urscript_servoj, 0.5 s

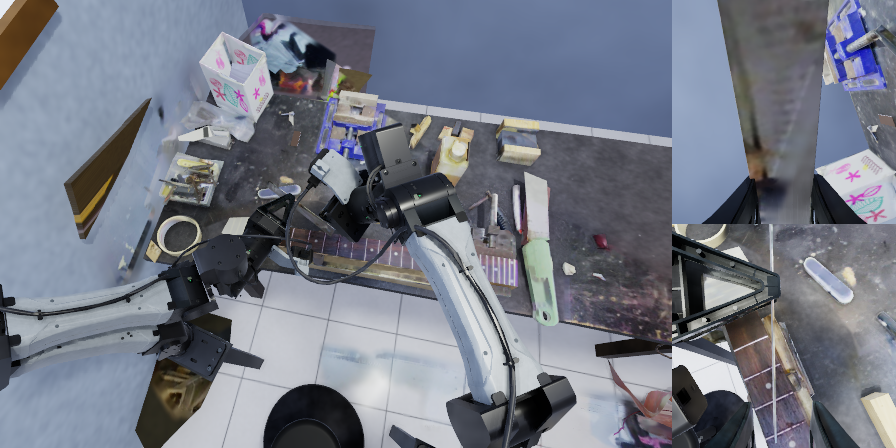R joints 45 120 124 -63 -26 -28, 310 101 227, 3 64 -77, 99 -14 -7, 28. L joints -39 57 18 29 -34 102, 304 188 188, 99 -7 -15, -12 32 -94, 27. Camera 60 -26 804, 36 17 -92, 42 -91 0
servoj([0.7838, 2.0955, 2.1657, -1.0958, -0.4455, -0.4950]) # right
rq_move(181) # right
servoj([-0.6724, 0.9947, 0.3095, 0.5023, -0.5897, 1.7883]) # left
rq_move(184) # left

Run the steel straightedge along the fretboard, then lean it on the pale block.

servoj([0.8027, 2.1574, 2.2497, -1.1282, -0.4741, -0.5310]) # right
servoj([-0.6790, 0.9080, 0.2842, 0.5151, -0.6099, 1.8584]) # left
rq_move(255) # left
